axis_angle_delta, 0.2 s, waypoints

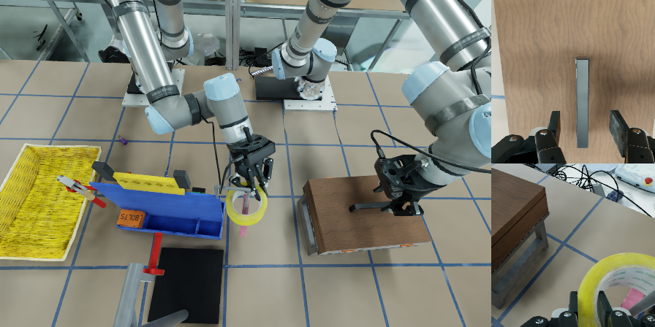R 625 89 214, 58 36 -73, 55 -83 3, 22. L 654 403 260, 0 -1 -100, -100 -8 0, 49. Camera 860 13 813, -48 5 -87, 1 100 5

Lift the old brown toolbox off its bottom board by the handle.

right position: -0.1 0.1 -1.0; rotation: -0.73 0.12 0.67 0.2; gripper: 0.0
left position: 0.0 0.0 0.0; gripper: 5.0
